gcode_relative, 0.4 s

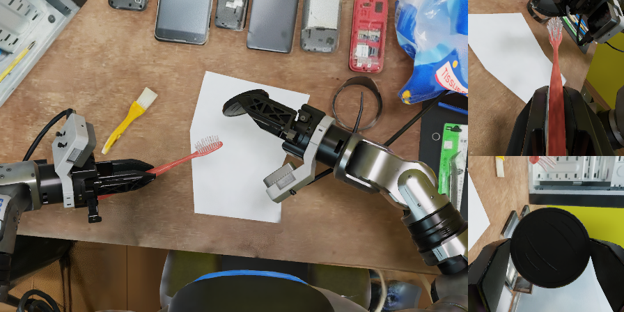R 250 14 110, 44 87 -22, 13 18 98, 61. L 167 147 106, 12 -94 -33, -67 -32 67, 11. Camera 168 3 878, 3 4 -100, 0 -100 -4

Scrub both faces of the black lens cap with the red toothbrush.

T1 G91 G1 X-1.9 Y11.1 Z-8.0 A0.0 B15.9 C-2.0 S19.8
T2 G91 G1 X1.2 Y12.8 Z-6.2 A8.9 B-13.4 C-2.0 S0.0
